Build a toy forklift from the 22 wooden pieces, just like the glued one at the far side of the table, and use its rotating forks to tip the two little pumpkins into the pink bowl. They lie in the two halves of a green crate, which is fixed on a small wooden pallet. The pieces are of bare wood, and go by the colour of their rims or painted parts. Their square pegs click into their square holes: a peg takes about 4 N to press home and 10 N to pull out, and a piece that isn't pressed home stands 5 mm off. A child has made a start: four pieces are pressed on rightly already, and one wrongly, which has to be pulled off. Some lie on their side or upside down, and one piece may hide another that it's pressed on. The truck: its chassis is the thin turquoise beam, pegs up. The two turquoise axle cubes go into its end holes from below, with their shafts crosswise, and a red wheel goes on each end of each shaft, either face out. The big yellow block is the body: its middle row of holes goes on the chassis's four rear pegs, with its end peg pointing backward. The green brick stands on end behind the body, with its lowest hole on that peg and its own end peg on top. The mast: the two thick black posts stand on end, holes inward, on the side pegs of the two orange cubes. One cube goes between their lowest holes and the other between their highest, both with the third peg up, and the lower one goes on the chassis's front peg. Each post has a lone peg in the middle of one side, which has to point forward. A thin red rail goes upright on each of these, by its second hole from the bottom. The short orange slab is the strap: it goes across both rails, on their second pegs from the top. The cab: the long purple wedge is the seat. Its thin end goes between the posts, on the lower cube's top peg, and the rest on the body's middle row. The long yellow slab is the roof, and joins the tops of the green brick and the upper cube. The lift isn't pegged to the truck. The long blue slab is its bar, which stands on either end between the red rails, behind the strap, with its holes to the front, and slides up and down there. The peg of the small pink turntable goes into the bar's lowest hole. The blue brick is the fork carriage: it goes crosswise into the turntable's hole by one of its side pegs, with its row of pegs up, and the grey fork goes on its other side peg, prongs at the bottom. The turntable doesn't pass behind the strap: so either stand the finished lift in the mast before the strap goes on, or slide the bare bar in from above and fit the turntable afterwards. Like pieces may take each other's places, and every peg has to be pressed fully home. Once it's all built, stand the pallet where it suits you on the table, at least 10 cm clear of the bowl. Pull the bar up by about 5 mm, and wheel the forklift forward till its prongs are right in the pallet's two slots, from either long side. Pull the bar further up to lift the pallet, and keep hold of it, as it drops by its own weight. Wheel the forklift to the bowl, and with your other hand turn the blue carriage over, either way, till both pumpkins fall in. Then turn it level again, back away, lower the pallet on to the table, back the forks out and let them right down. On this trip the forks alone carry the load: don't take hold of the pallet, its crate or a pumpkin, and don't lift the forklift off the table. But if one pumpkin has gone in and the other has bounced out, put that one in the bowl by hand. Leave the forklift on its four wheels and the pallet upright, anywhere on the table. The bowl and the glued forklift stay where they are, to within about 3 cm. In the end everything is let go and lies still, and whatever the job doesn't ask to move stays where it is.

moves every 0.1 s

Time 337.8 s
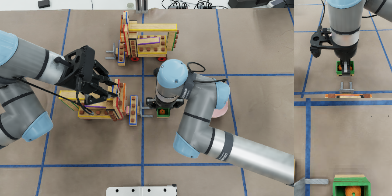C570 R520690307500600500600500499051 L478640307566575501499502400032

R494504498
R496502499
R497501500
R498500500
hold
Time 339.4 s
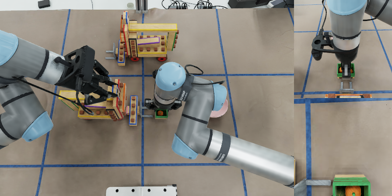C570 R518693307500600500600500498051 L478640307566575501499502400032

R501512499
R502510499
R502508500
R502507500
R502506500
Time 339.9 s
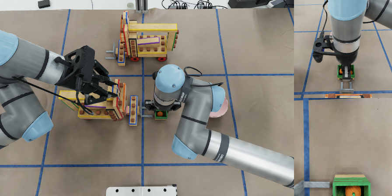C570 R518696307500600500600500498051 L478640307566575501499502400032

R502505500
R502503500
R502502500
R502502500
R502501499
R501501500
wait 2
R500500500500501499514
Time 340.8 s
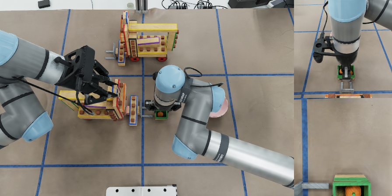C570 R518696307500600500600500498051 L478640307566575501499502400032

R500500501500501499514
R500500501500501499514
R499500501500500499514
R499498500500500500513
R498495500
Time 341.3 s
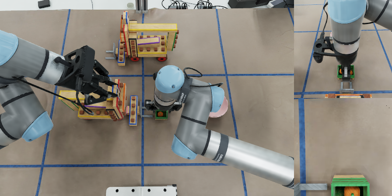C570 R519697307501600500600499497064 L478640307566575501499502400032

R497484500
R497474500
R500459500501497501500
R503448501502494502500
R512445498506481504500
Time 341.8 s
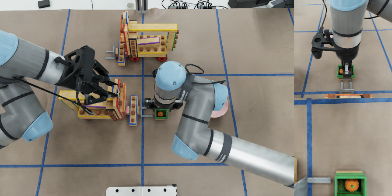C570 R519691307500600501600500498064 L478640307566575501499502400032

R521447495509470507500
R534455491515452510500
R543462488520438514500
R549468485523428516500
R553472483526422517500
